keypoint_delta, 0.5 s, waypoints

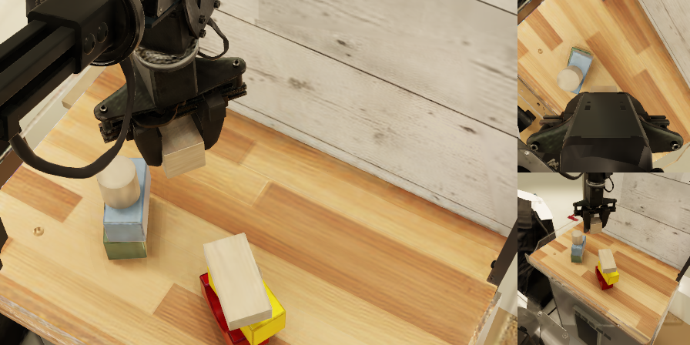R -56 484 347, 0 100 2, 92 0 40, 28. Camera 612, 0 84 55, 100 0 0

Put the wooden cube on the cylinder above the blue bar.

R455492498530500511478499488
